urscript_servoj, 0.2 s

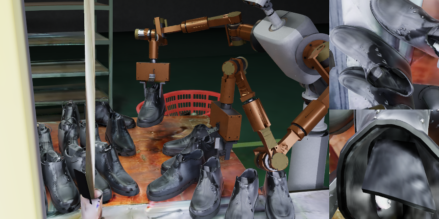R joints 23 46 30 -94 79 97 -1, 519 -224 240, 6 16 -99, 90 -43 -1, 63. L joints 0 64 -81 -110 -49 147 -49, 440 461 243, 5 0 -100, 0 -100 0, 84. Camera 955 1687 847, -24 -91 -33, -97 25 0
servoj([0.4018, 0.8114, 0.5239, -1.6439, 1.3834, 1.6878, -0.0202]) # right
rq_move(62) # right
servoj([-0.0083, 1.1167, -1.4199, -1.9197, -0.8606, 2.5655, -0.8482]) # left
rq_move(1) # left

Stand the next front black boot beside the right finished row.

servoj([0.3842, 0.8192, 0.4948, -1.5816, 1.3889, 1.6531, -0.2083]) # right
rq_move(188) # right
